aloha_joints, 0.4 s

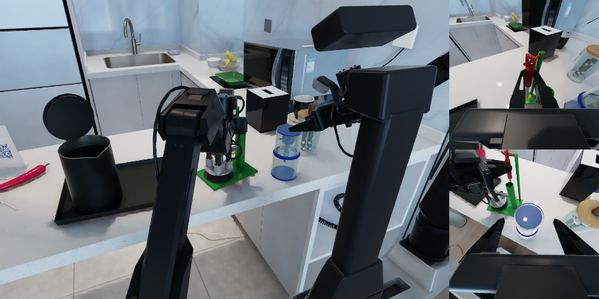R joints 26 85 -38 -20 -2 0, 335 -167 191, 79 38 -49, 43 -90 0, 96. L joints -37 129 -74 -48 5 0, 491 -15 168, 84 -52 -17, -52 -85 1, 16. Camera -278 333 533, 80 -34 -49, -39 -92 0
[-0.643, 2.244, -1.285, -0.841, 0.092, -0.007, 0.16, 0.450, 1.476, -0.667, -0.343, -0.034, -0.009, 0.95]

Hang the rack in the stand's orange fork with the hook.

[-0.643, 2.244, -1.283, -0.834, 0.092, -0.007, 0.00, 0.450, 1.476, -0.667, -0.343, -0.034, -0.009, 0.96]
